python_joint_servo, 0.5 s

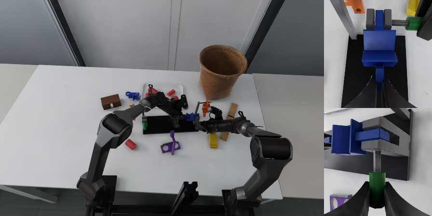R joints 4 100 -45 70 43 -59, 336 -154 69, 28 62 -73, 16 -78 -60, 17. L joints -34 124 -94 -41 45 71, 385 -63 79, 9 -59 -80, -99 -14 -1, 8. Camera -141 24 937, 56 2 -83, 6 -100 2
right.servo_j([0.074, 1.752, -0.786, 1.230, 0.748, -1.037])
right.gripper.move(0.017)
left.servo_j([-0.596, 2.156, -1.643, -0.714, 0.777, 1.243])
left.gripper.move(0.008)

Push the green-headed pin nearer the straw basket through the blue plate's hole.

right.servo_j([0.081, 1.798, -0.876, 1.232, 0.732, -0.997])
right.gripper.move(0.015)
left.servo_j([-0.595, 2.154, -1.643, -0.722, 0.781, 1.251])
left.gripper.move(0.000)
